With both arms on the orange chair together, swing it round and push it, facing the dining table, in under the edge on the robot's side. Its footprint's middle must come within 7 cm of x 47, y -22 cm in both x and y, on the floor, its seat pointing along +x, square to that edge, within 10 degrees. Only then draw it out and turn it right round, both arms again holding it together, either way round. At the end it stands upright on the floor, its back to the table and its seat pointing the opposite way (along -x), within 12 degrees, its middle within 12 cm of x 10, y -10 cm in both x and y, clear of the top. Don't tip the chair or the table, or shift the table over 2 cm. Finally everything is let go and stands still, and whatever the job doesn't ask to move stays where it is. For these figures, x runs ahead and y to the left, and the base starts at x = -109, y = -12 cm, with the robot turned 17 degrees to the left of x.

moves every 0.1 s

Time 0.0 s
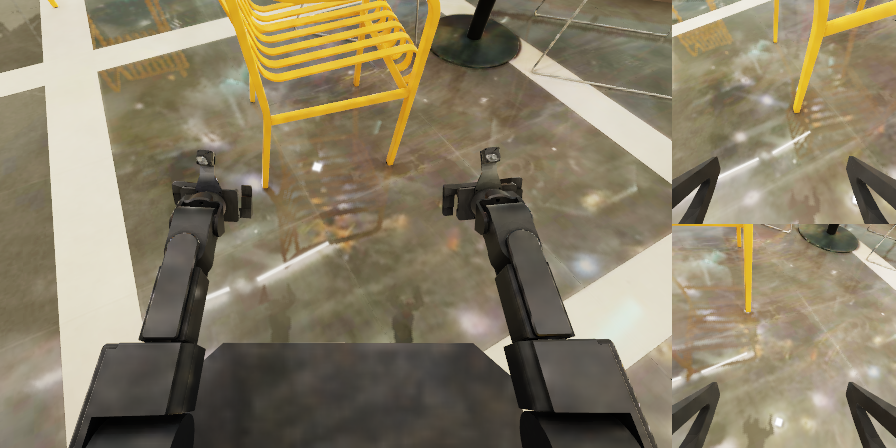C560 R573634350508556583599484501099e580608233 L437634348489555583599514504099e434608231

R500493500e500493500 L500493500e500493500
R501486501e501486501 L500486499e500486500
R501480500e501479501 L500480499e500480500
R501474500e501473500 L500473500e500473500
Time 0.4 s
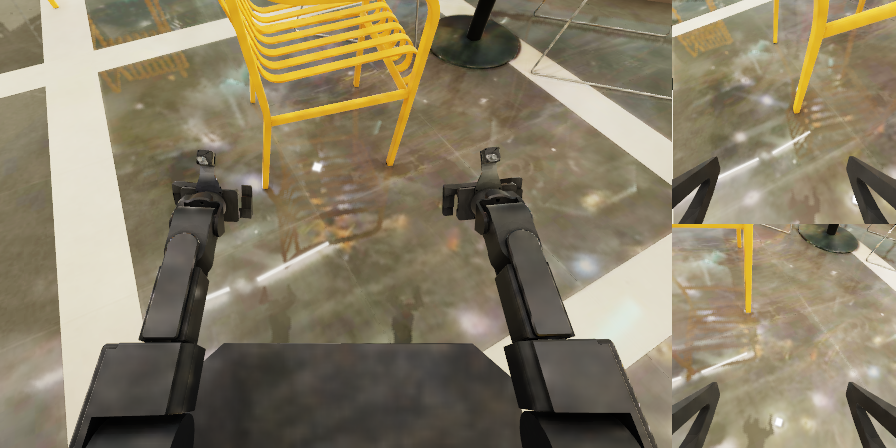C560 R573634350508556583599484501099e580608233 L437634348489555583599514503099e434608231

R501469500e501469500 L500469500e500469500
R501465500e500465501 L500465499e500465500
R501461501e500461501 L500462500e500461500
R500457502e500457501 L501457501e501457500
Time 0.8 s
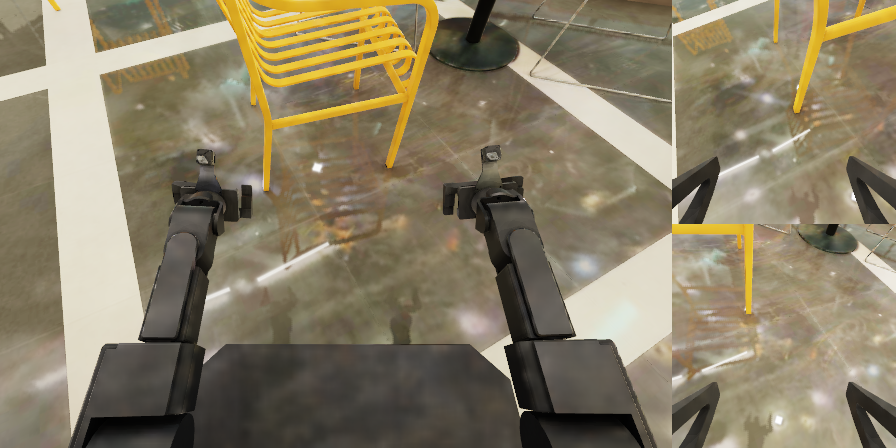C560 R573632349508557582599484501099e580608233 L437634347489557582599514503099e433608231

R501457502e499453500 L500456501e501453500
R501457501e499449500 L499455501e501450499
R501458501e498446499 L499455501e502446499
R501458501e497442499 L500455502e503442499
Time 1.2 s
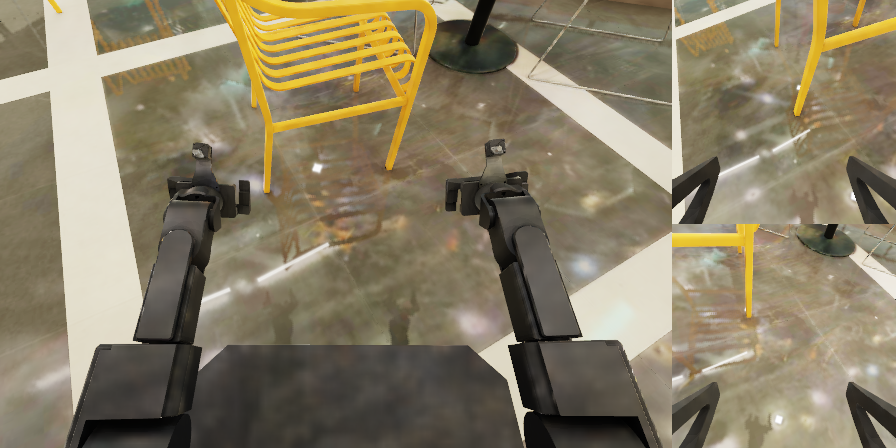C560 R573629349508557582599484501099e582607233 L437630347489557582599514504099e433608231

R501458501e495439499 L501455502e505438499
R500457502e494435499 L500455502e506435499
R500464502e493438499 L500460503e507438499
R501470503e492442499 L500467503e507441499
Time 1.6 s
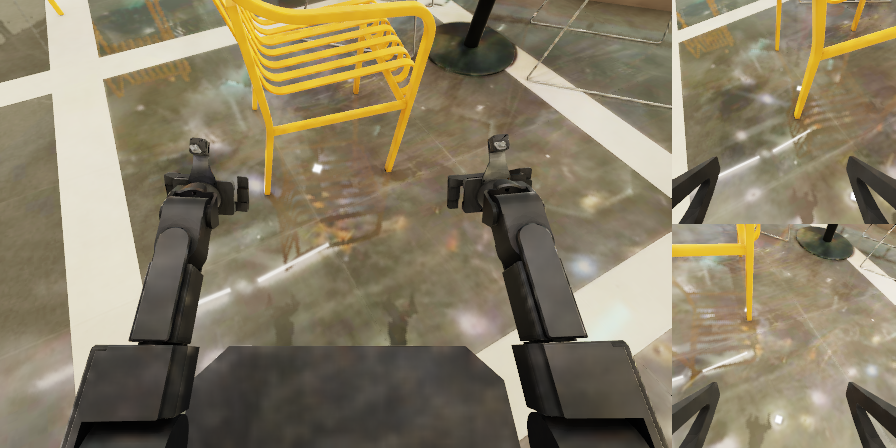C560 R573626349508557582599484501099e582607233 L437627347489557582599514503099e432608231

R501468502e491438499 L500466503e508437499
R502471502e491441499 L500469502e508440499
R501467502e491437499 L500465502e508436499
R501471502e491440499 L500468502e508439499
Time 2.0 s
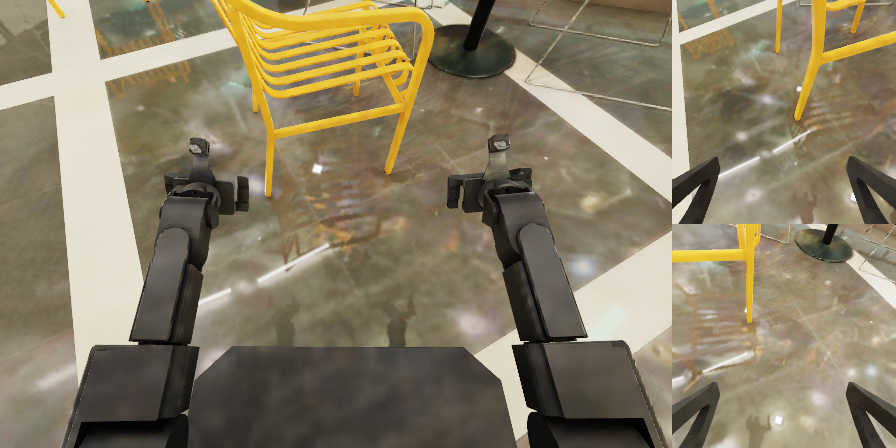C560 R573626349508556582599484501099e582607233 L437627347489556582599514503099e432608231

R501466502e491436499 L500464503e508435499
R501470502e491439499 L500467502e508438499
R501472503e491442499 L500469503e508441499
R501469502e491438499 L500466503e508437499
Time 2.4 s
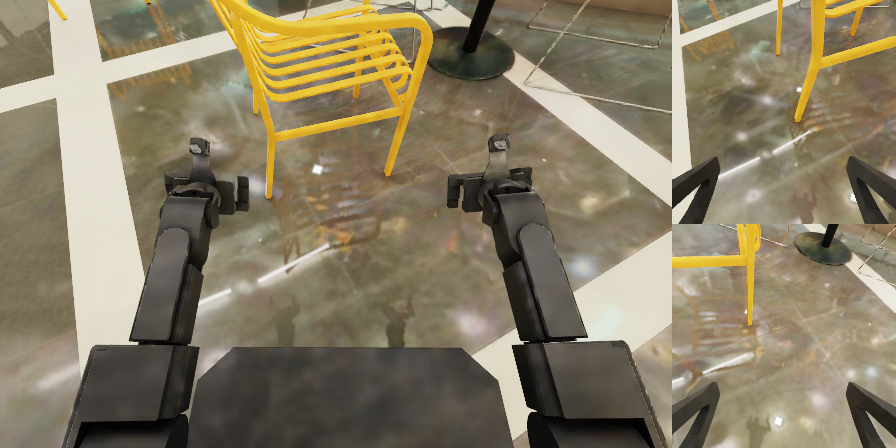C560 R573626349508556582599484501099e582607233 L437627347489556582599514503099e432608231

R501471502e491441499 L499469502e508440499
R501467502e491437499 L499465502e508436499
R501471502e491440499 L499468502e508439499
R501467502e491436499 L499464503e508435499
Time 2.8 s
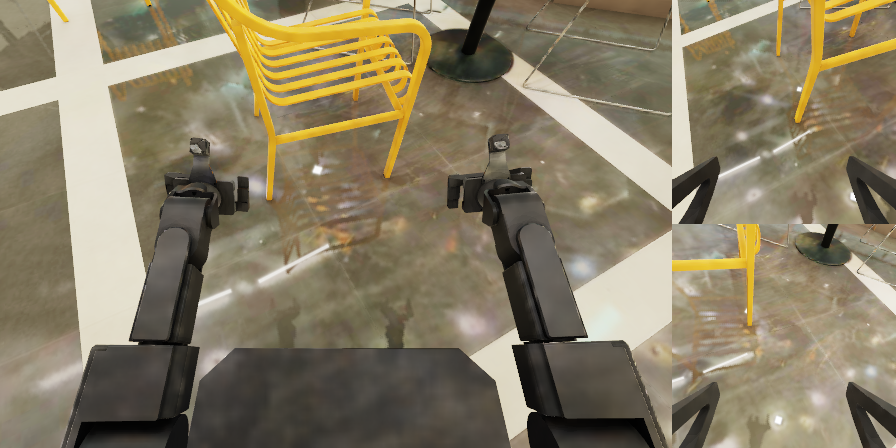C560 R573626349508556582599484501099e582607233 L437627347489557582599514503099e432608231

R501470502e491439499 L499467502e508438499
R501473502e491442499 L499469503e508441499
R501469502e491438499 L499466502e508437499
R501472501e491441499 L499469502e508440499
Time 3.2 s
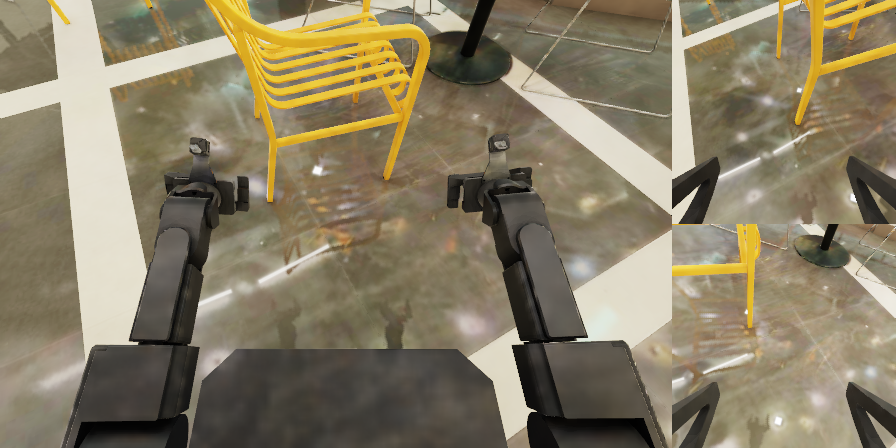C560 R573626349508556582599484501099e582607233 L437627347489556582599514503099e432608231

R501467502e491437499 L499465502e508436499
R501471502e491440499 L499469502e508439499
R501467502e491436499 L499464502e508435499
R501470502e491439499 L499467502e508438499
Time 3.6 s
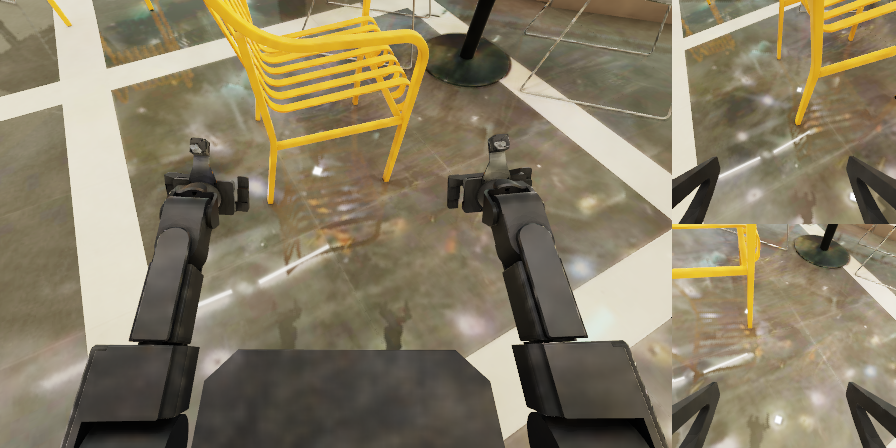C560 R573626349508557582599484501099e582607233 L437627347489556582599514503099e432608231

R501473502e491442499 L500469503e508441499
R501469502e491438499 L499466502e508437499
R501472501e491441499 L499470502e508440499
R501467502e491437499 L499466502e508436499
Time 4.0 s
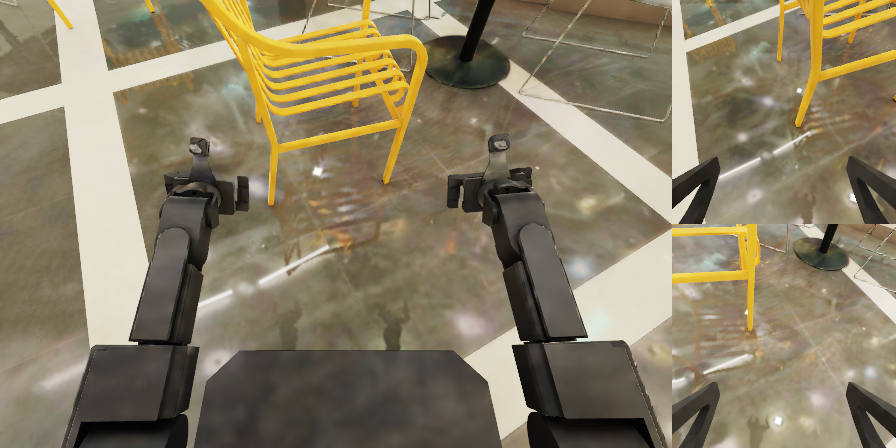C560 R573626349508556582599484501099e582607233 L437627347489556582599514503099e432608231

R502471502e491440499 L499469502e508439499
R501467502e491436499 L499464502e508435499
R501470502e491439499 L499468502e508438499
R501473502e491442499 L500470503e508441499
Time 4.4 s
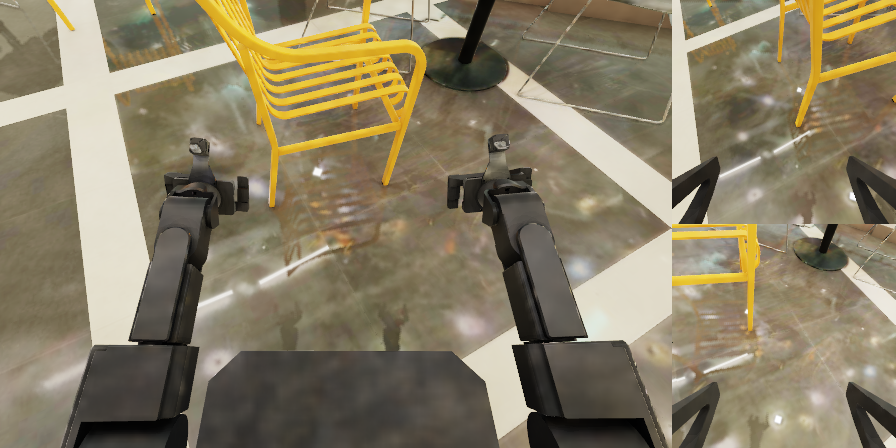C560 R573626349508556582599484501099e582607233 L437627347489556582599514503099e432608231

R501469502e491438499 L500466503e508437499
R501472501e491441499 L500470502e508440499
R501467502e491437499 L500465502e508436499
R501471502e491440499 L499469502e508439499
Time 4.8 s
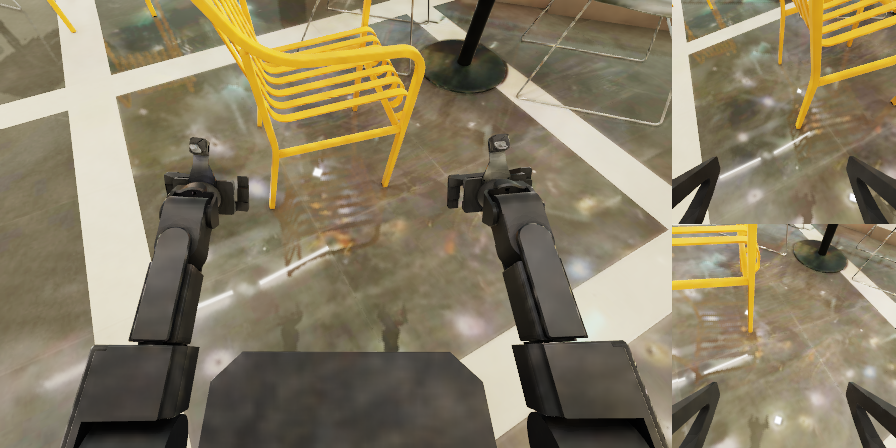C560 R573626349508556582599484501099e582607233 L437627347489556582599514504099e432608231

R501467502e491436499 L500465502e508435499
R501470502e491439499 L499467502e508438499
R501473502e491442499 L500470503e508441499
R501469502e491438499 L499466503e508437499
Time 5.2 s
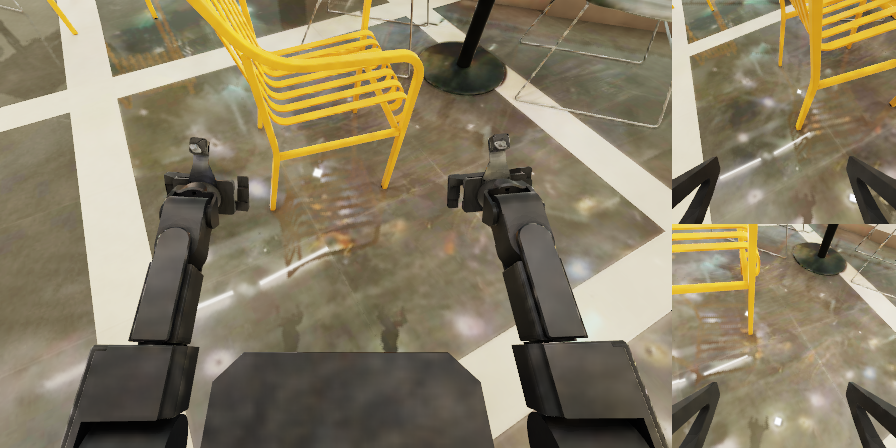C560 R573626349508556582599484501099e582607233 L437627347489556582599514504099e432608231

R501472501e491441499 L499470502e508440499
R501467502e491437499 L499465502e508436499
R501471502e491440499 L499469502e508439499
R501467502e491436499 L499464502e508435499
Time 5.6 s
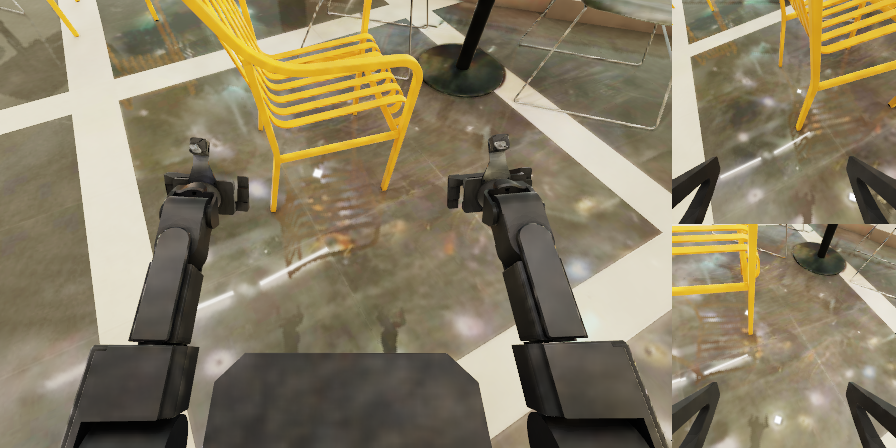C560 R573626349508557582599484501099e582607233 L437627347489556582599514504099e432608231

R501470502e491439499 L499468502e508438499
R501473502e491442499 L500470503e508441499
R501469502e491438499 L500467502e509438499
R501472502e491441499 L500470502e508440499
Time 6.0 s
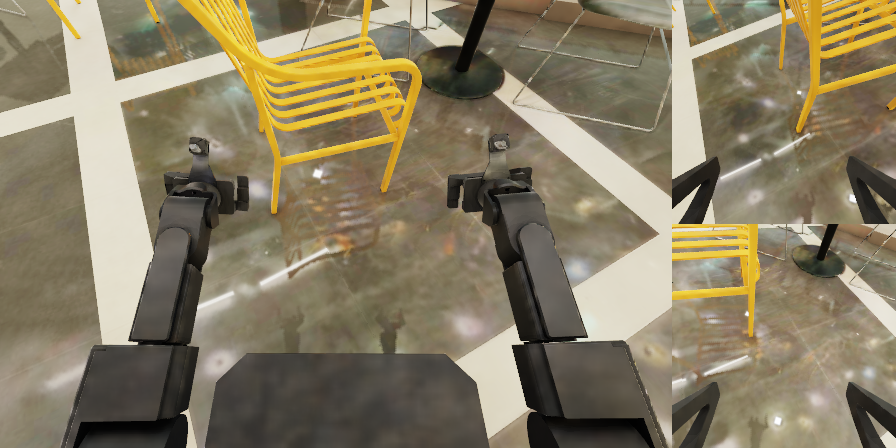C560 R573626349508556582599484501099e582607233 L437627347489556582599514504099e432608231

R501467502e491437499 L499466502e508436499
R501471502e491440499 L499469502e508439499
R501466502e491436499 L500465502e509435499
R502470502e491439499 L499468502e509439499
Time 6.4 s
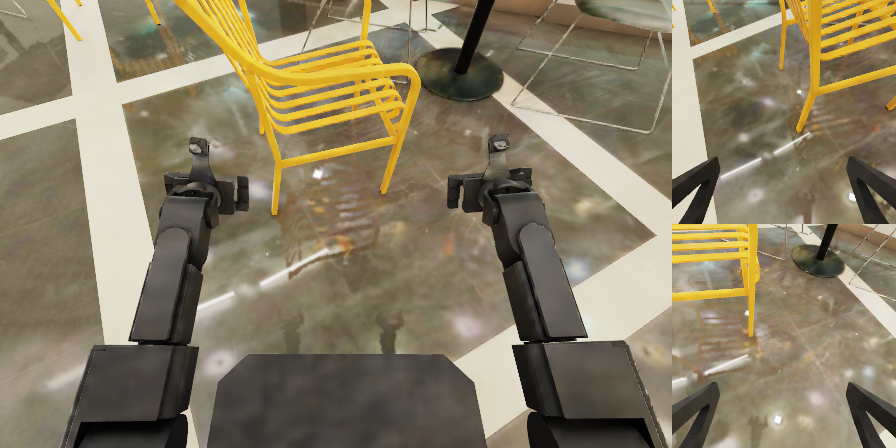C560 R573626349508557582599484501099e582607233 L437627347489557582599514503099e432608231

R501473502e491442498 L499471503e508441499
R502469502e491438499 L499467502e508437499
R501472501e491441499 L499470502e508441499
R501467502e491437499 L499466502e509436499
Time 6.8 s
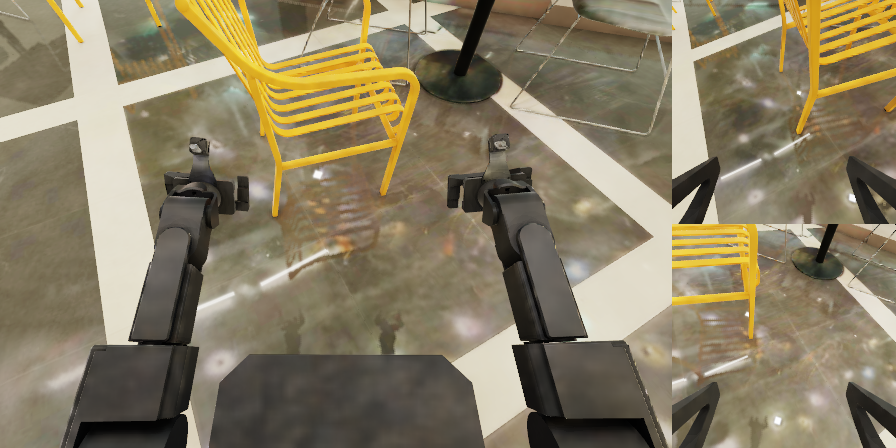C560 R573626349508556582599484501099e582607233 L437627347489556582599514503099e432608231

R501471502e491440499 L499469502e508439499
R501467502e491436499 L499465502e509436499
R501470502e491439499 L499468502e509439499
R501473502e491442499 L499470503e509442499
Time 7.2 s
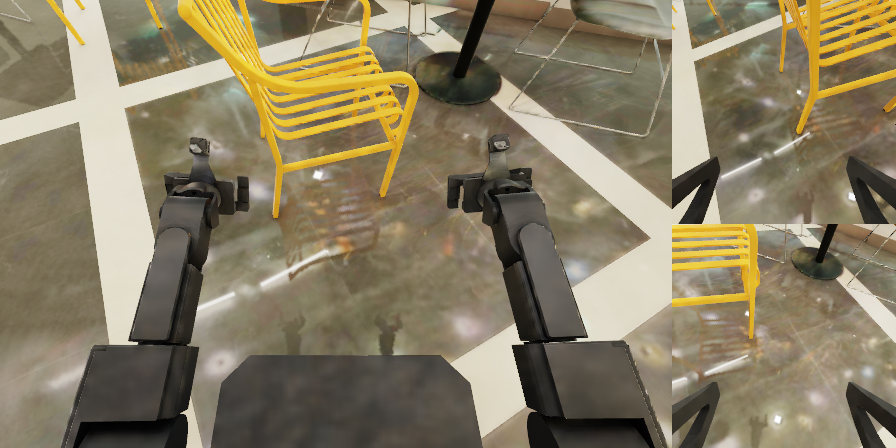C560 R573626349508556582599484501099e582607233 L437627347489556582599514503099e432608231

R501469502e491438499 L500467502e508437499
R501472502e491441499 L500470502e508440499
R501472502e491442499 L499471502e509441499
R501476502e491445498 L499474502e508444499
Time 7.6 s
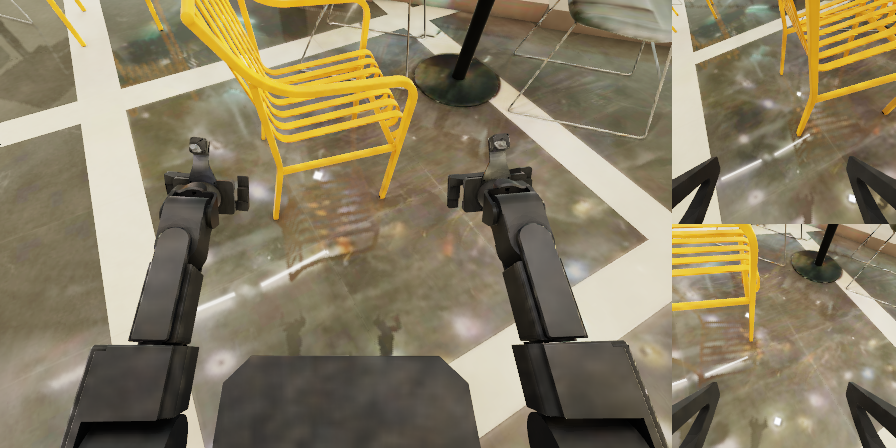C560 R573625349508556583599484501099e582607233 L437627347489555583599514503099e432608231

R501478502e491448499 L499476502e508447499
R502482501e492451499 L500480501e508450499
R501483500e492453499 L499483500e508453499
R501483500e492456499 L499483500e507456499
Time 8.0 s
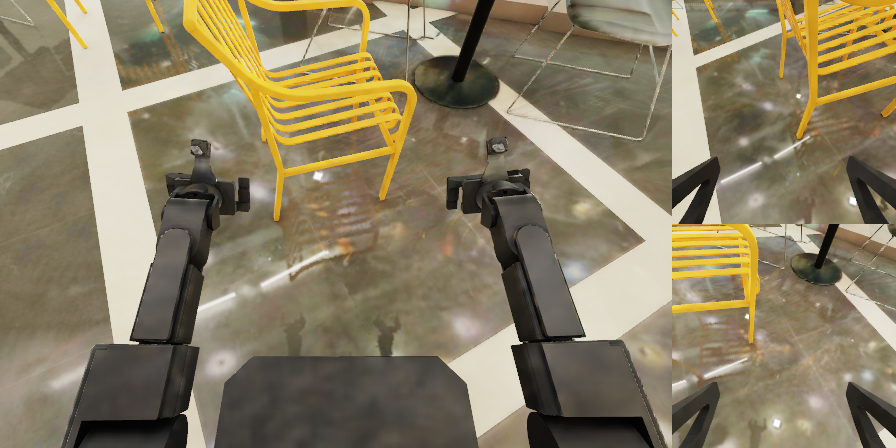C560 R573628349508555583599484502099e582607233 L437628347490555583599514503099e432608231

R500483500e493459499 L499484500e507459499
R501483500e494462499 L500483500e507462499
R501483500e494465499 L501483500e506465499
R500483500e495468499 L500482500e505467499
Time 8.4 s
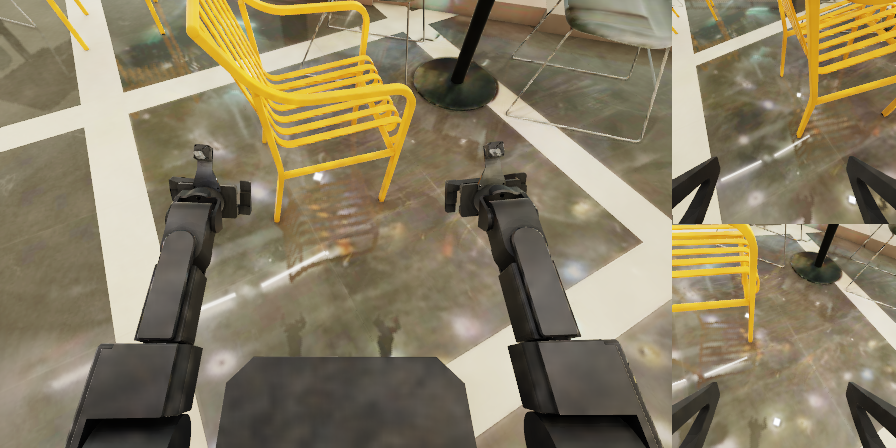C560 R573631349508556583599484502099e581607233 L437631347489555583599514503099e433608231

R500483500e496470499 L499483500e503470499
R500483500e497473499 L500483500e503473499
R500483499e498476499 L500483500e502476499
R500483499e499478499 L500483500e501478499
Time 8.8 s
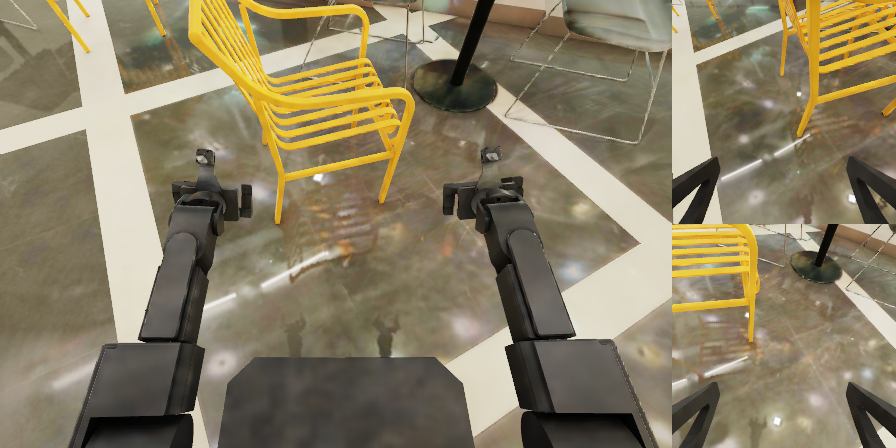C560 R573633349508556582599484501099e581608233 L437634347489556582599514503099e433608231

R500483500e499481500 L500483500e500481500
R500485501e500484500 L500486500e500484499
R500488501e500487500 L500488500e500487499
R500491501e500490500 L500491500e500490499
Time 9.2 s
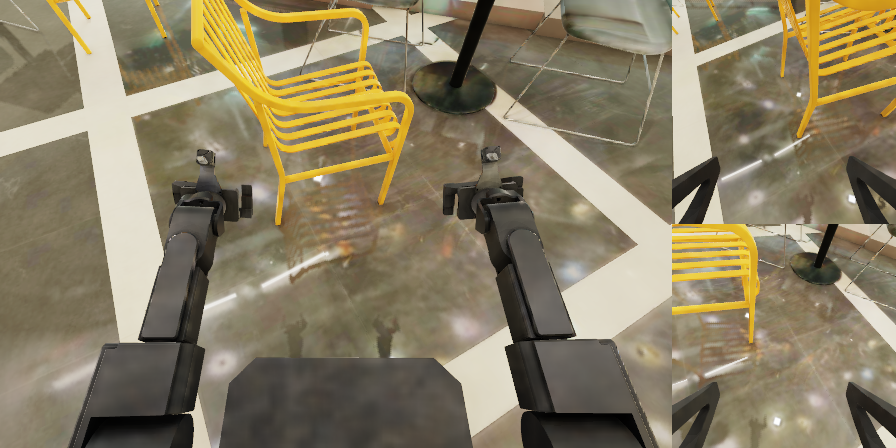C560 R573633350508556583599484501099e581608233 L437634347489556582599514503099e433608231

R500495500 L500494500
R500497500 L500496500
L500497500
R500498501 L500497500
R500498501 L500498500
R500498501
R500498501
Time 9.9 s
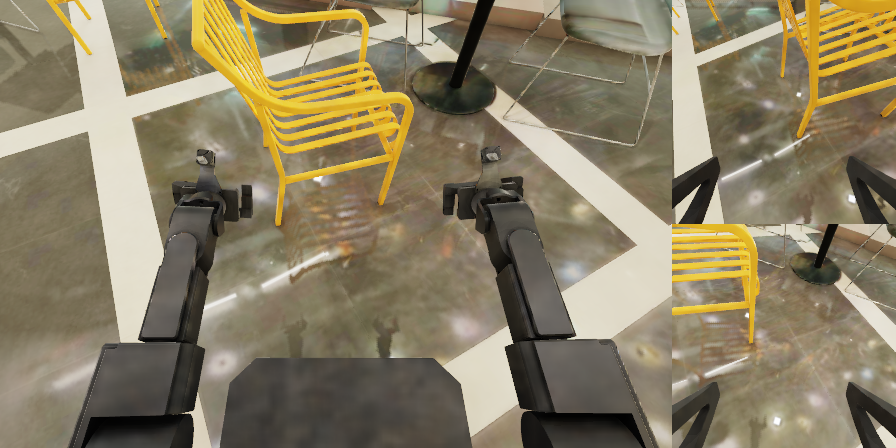C560 R573633350508556582599484501099e581608233 L437634347489556582599514503099e433608231

hold
hold
hold
R492495503500499500485 L503492506498503504486
R484491506500498500485 L506486512496505507486
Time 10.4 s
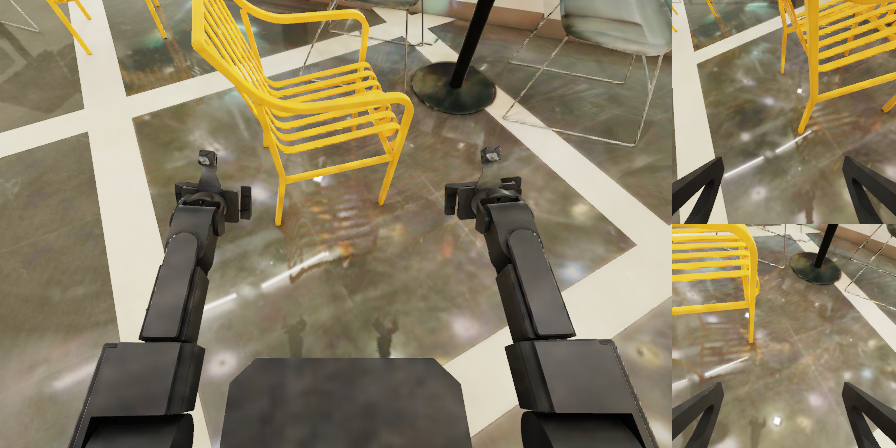C560 R572633349508557582599483502088e580608233 L438635347489559580599517501088e433608232

R473486510501497499492 L510474523496509511493
R463479515503495500500 L510464530496511514500
R472481512503496501500 L505471522499507510500
R476481511503497500500 L506473520499507510500
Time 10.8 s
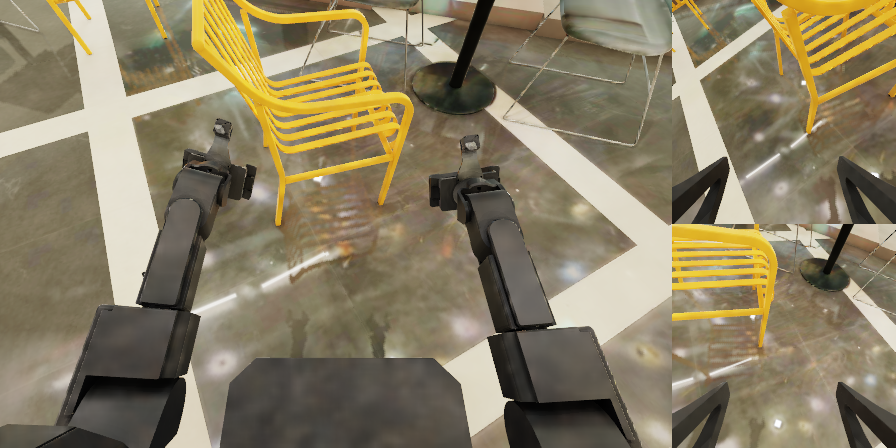C560 R562629353505556583598483506083e576608237 L441626355489563577594531488084e429605243

R472482510502497499500 L509476519494509513500
R474483510502497500500 L506476519497507509500
R471481511503496501500 L503471524499507509500
R472481510502496499500 L505479519494509513500
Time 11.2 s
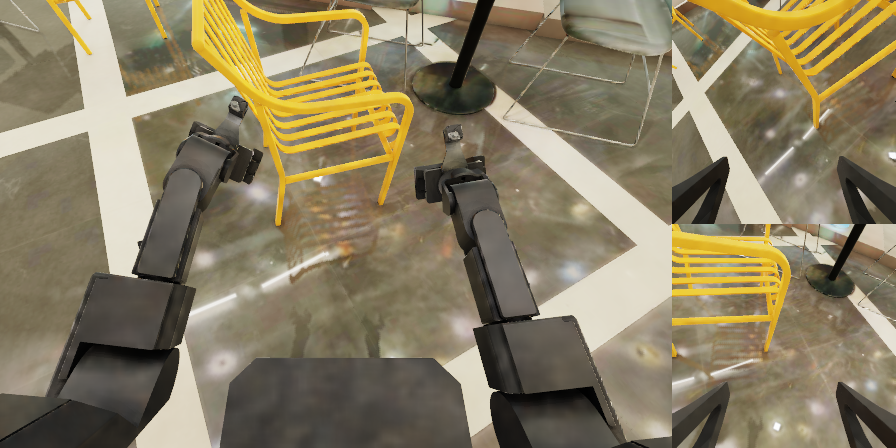C560 R554625356502555583598481510083e573608241 L445619361489567574587542474084e426601253

R477484508502497500500 L504484516496506510500
R471481509503496501500 L503476521497507509500
R470481509502496500500 L504480518493509513500
R476483508502496500500 L501484517496506509500
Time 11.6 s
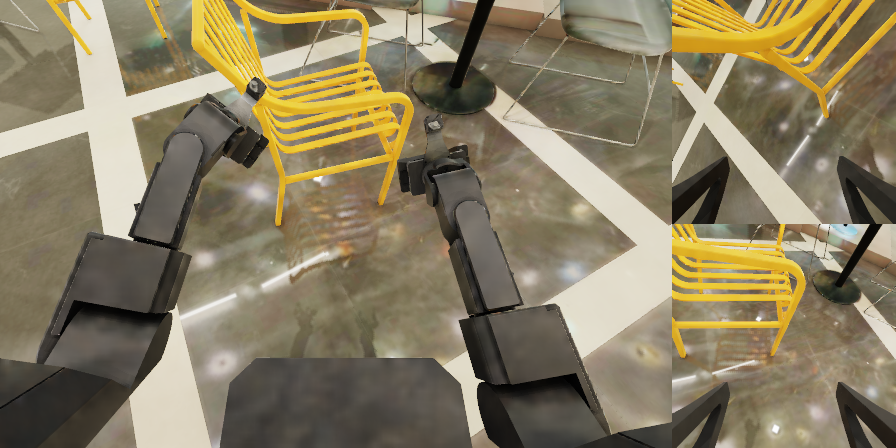C560 R544621358499554584597481514083e569608245 L448611368488570570577552462084e423595264

R472481509502496500500 L501478519497507509500
R471482508502496499500 L502482517493510513500
R475484507502496500500 L500486516496506509500
R472484507502496500500 L500478519497506508500
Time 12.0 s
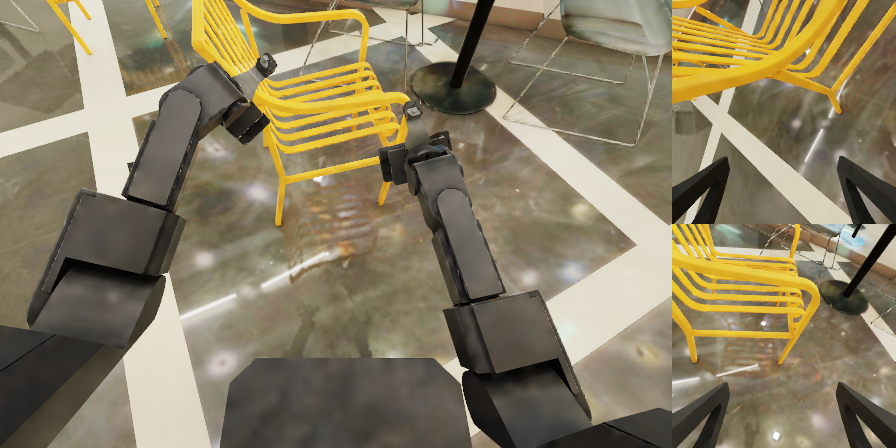C560 R535616361495553585596480518083e565608248 L449604374486571569566559453084e422589273

R471484506501496499500e496494516 L502483517493509512500
R476486505501496500500e499494515 L500486515495506508500
R472483506502495500500 L498478518496506508500
R472486505501496500500 L499482516493509512500
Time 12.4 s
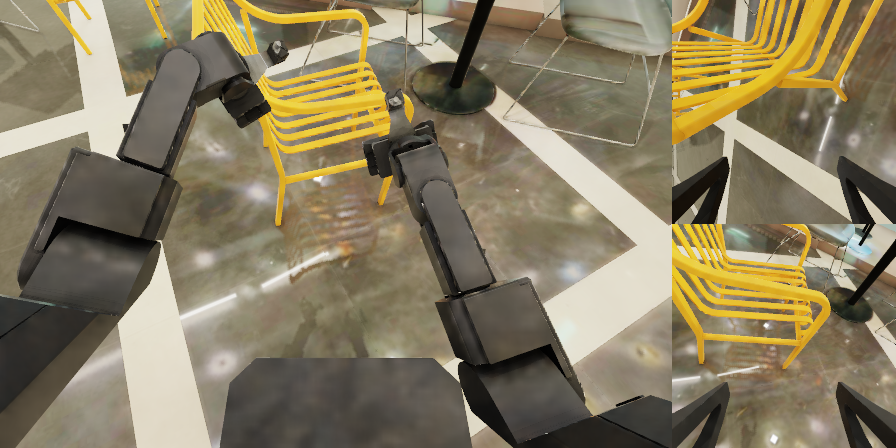C560 R527612362492552585595479522083e564606253 L452598378485575565552562441084e421581282

R474487505502496500500 L497486515496506509500
R471485505502495500500e495493516 L497479516497506508500
R471488503501495499500e497492517 L498483514493510511500
R478490503501496498500 L497486513495506508500
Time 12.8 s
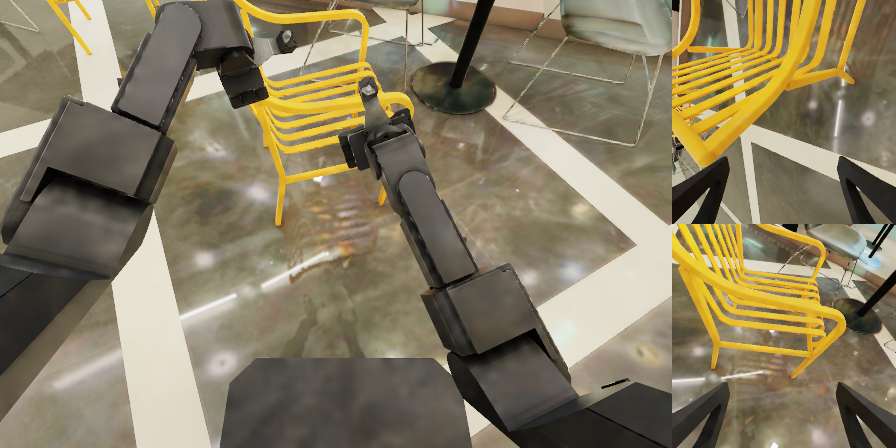C560 R515606363486550586593478528083e560605258 L453591384482577561532563430084e421570291

R478489503501496499500 L495479516496506508500
R470489501500495499500 L498483514493510511500
R473489501501496499500 L497487513495506507500
R470486500502495500500e497491516 L496480514497507507500
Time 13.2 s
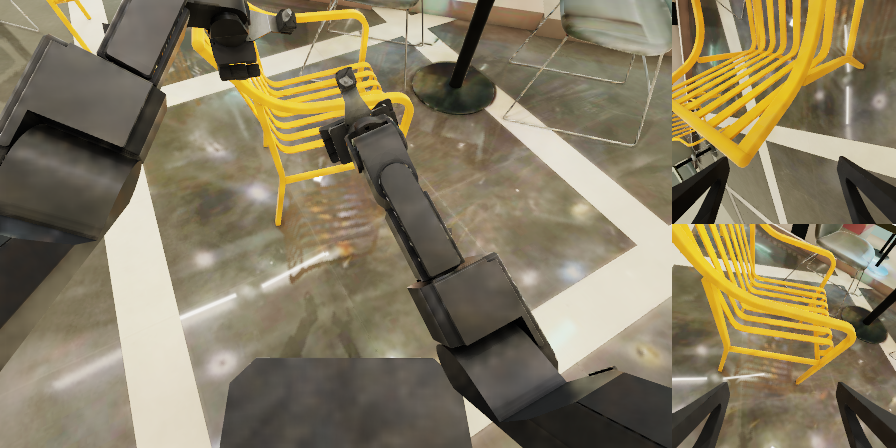C560 R505602363482549585592478532083e557603262 L452584389481579559516562423084e422558298

R470489499501495499500e499490518 L497483512494511510500
R477491500501495497500 L493487511495506509500
R478490499501495498500 L493479513496506508500
R470490496501494498500 L496484511494511510500
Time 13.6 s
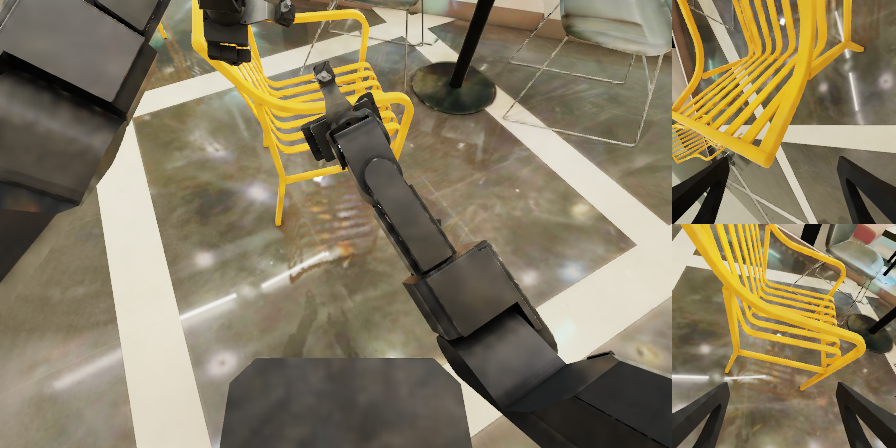C560 R497599362478548585589475538083e557601266 L451579393480581556498556417084e423547303

R472489497501495499500 L495486510496507508500
R470487495501494500500e496490515 L492481509496507507500
R471489493502494499500e499489516 L491485507494512508500
R477491495502494497500 L489485507496507508500
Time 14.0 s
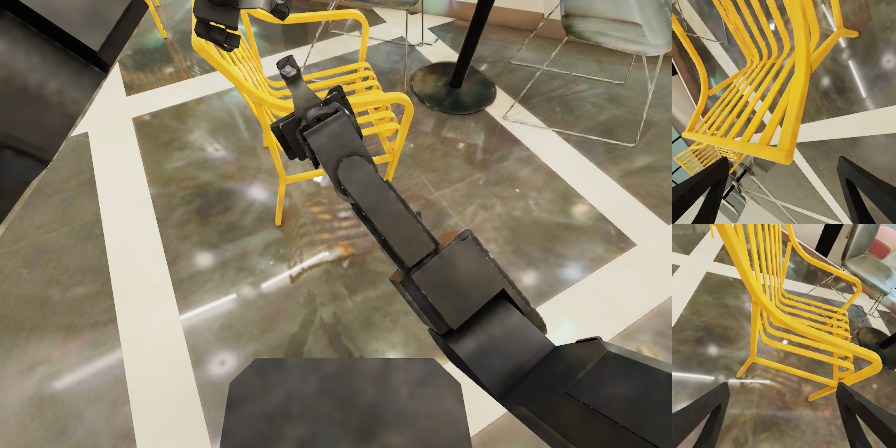C560 R484595359471547584586474544083e554598271 L450574396480582553480550416084e424534307

R477493492501494498500 L485480507497507508500
R472492488502493498500 L484486504494511507500
R472491488502494499500 L480486504496508508500
R471489485502493499500e496491512 L473482503498507507500
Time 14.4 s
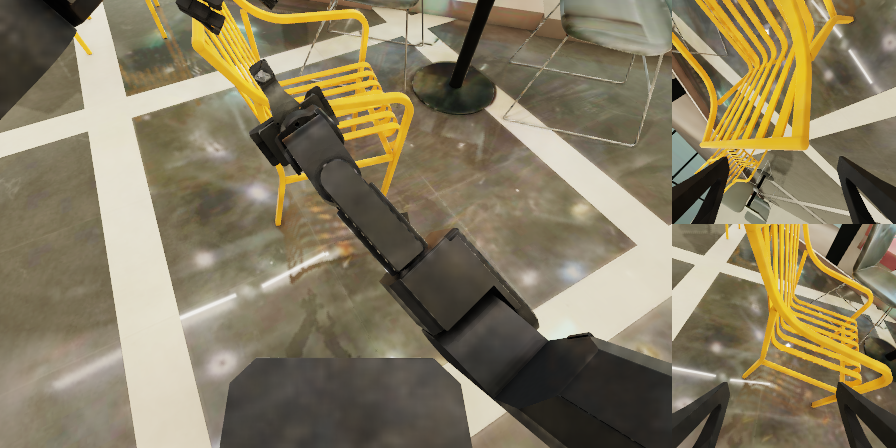C560 R476593355466546582582472550083e551598272 L448569397483584551463543417084e425520309

R472489482502493498500e499490513 L471487499495510506500
R474489483503492497500 L471487499496508507500e494464496
R477490480503493499500 L471484498498508506500
R476491475503492499500 L472486494497511504500
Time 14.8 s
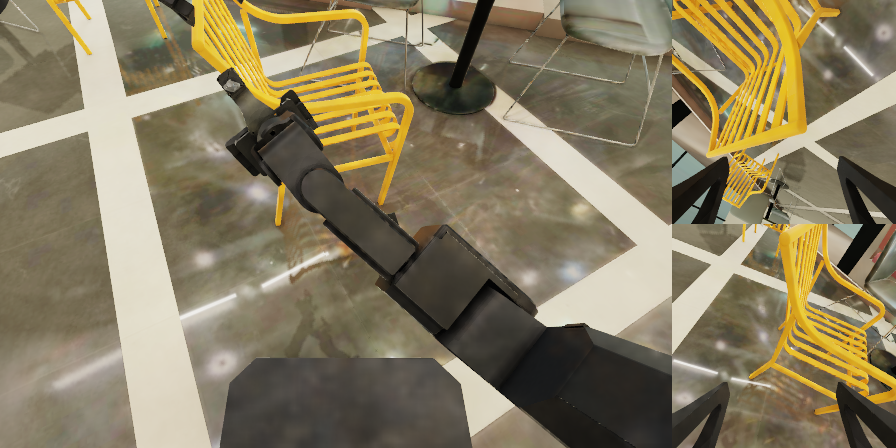C560 R467591349460545579576468557083e551596275 L440566396487587547450536421084e423509307

R472491470502491499500e497496504 L467489491496511504500
R474493466502491500500e498497502 L465492488496510502500
R476495465503491499500 L468493486497511501500
R481495466503492499500 L467496484496511500500
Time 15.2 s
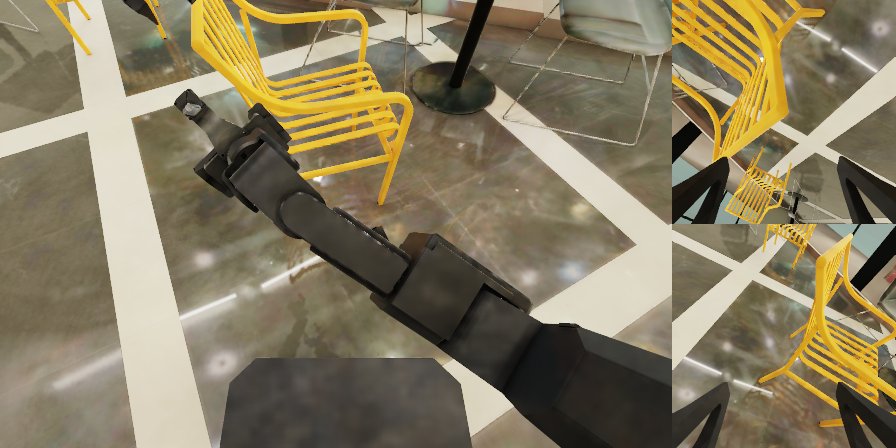C560 R458589338452544576569465563083e549595275 L429565393493589544439532427084e415503303

R487498475501494500500 L476496488497507501500
R489500472500494500500 L476497487498506500500
R489500469501494499500e503500499 L477499484498509497500
R485500461502492499500e503500498 L467501479497508497500
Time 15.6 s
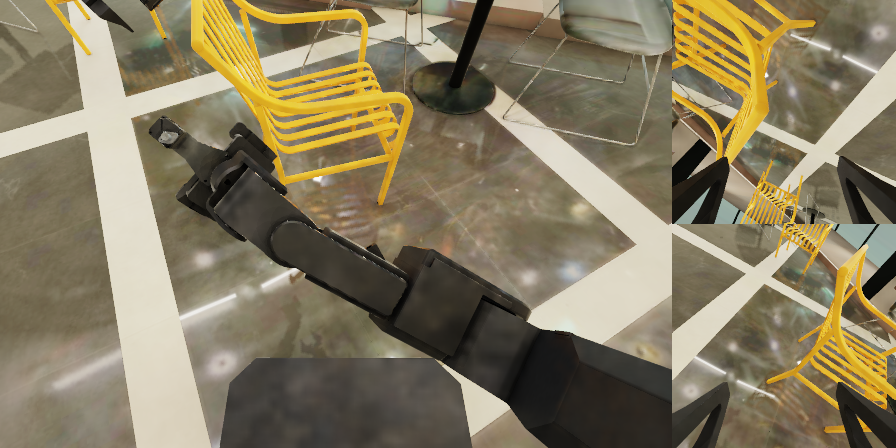C560 R452590326446543572562463569083e549597273 L419566386502592540431531434084e406501297

R491501473502494499500 L469500484498503499500
R495501476501496500500 L474500485498504498500
R496503471501495499500 L479501483497508496500
R493506463501494499500 L471503479497507496500
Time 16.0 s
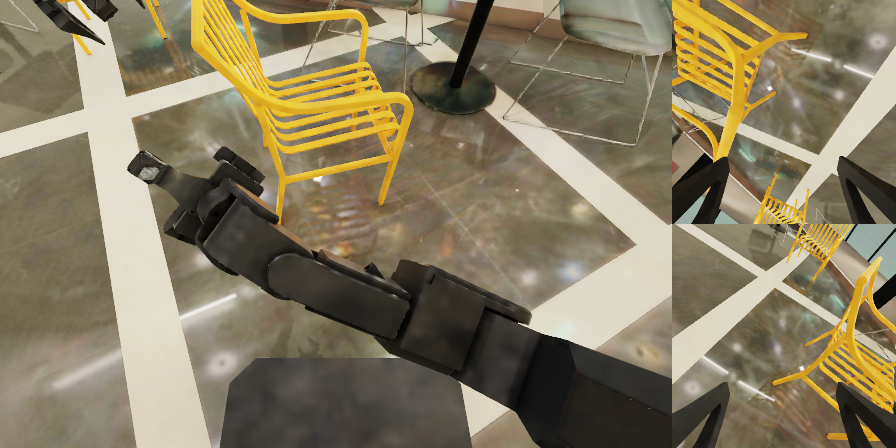C560 R449590317442543570558461572083e549598272 L411567381510593536428532439084e399501291

R496503474501496500500 L471502484498502498500
R497503474500496500500e504500498 L473503484498502497500
R498503472501495499500e506500498 L477503482497506496500
R496505465502493498500 L469506478497505495500
